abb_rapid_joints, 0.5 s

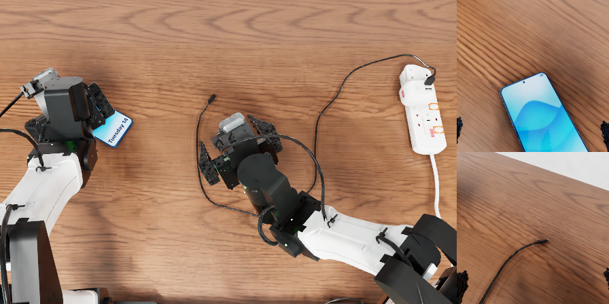R joints 48 93 34 38 21 1, 327 28 133, 84 40 -36, 47 -87 13, 95. L joints 5 89 42 3 -18 -23, 389 338 110, 65 38 -65, 55 -83 6, 94. Camera 23 25 889, 34 0 -94, 1 -100 0
T_ROB_R: MoveAbsJ [48.3,93.3,33.8,37.5,21.2,0.8], vmax, fine, tool0;
T_ROB_R: g_MoveTo 95.0;
T_ROB_L: MoveAbsJ [4.6,88.9,42.2,2.7,-18.5,-22.9], vmax, fine, tool0;
T_ROB_L: g_MoveTo 94.4;

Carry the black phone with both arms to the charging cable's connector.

T_ROB_R: MoveAbsJ [50.9,104.5,49.9,29.4,14.1,0.8], vmax, fine, tool0;
T_ROB_L: MoveAbsJ [5.2,101.1,58.5,-11.9,-21.2,-34.2], vmax, fine, tool0;
